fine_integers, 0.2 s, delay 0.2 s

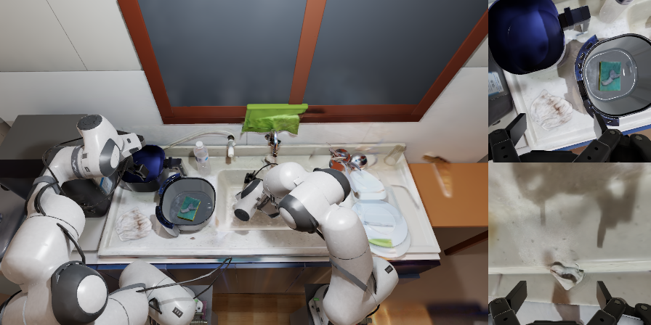R 596 -59 35, 82 -31 -48, 35 94 -1, 88. L 429 468 326, 7 -2 -100, -28 -96 1, 86. Camera -124 42 1277, 54 0 -84, -1 -100 0
59586,-5905,3542,3651,20442,-2296,8826,42896,46848,32580,30937,-4390,1085,8621

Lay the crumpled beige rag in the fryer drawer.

59930,-5481,3185,3602,20358,-2174,8838,42916,46846,32563,30935,-4389,1057,8572
